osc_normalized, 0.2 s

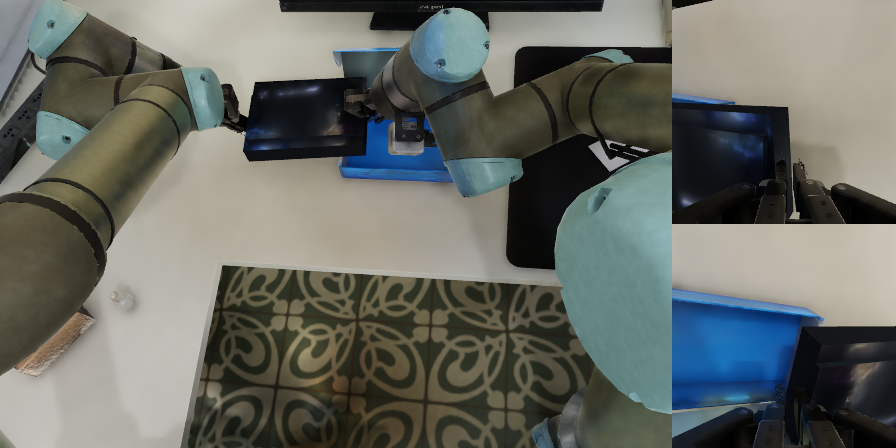R 531 -69 117, 42 25 -87, 18 92 35, 9. L 603 138 107, -8 -49 -87, 32 81 -49, 8. Camera 12 12 902, 42 3 -91, -27 -95 -16

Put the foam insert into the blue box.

[-0.029, -0.068, 0.000, -0.006, 0.001, -0.004, 0.77, -0.027, -0.070, 0.000, -0.006, 0.002, -0.005, 0.81]
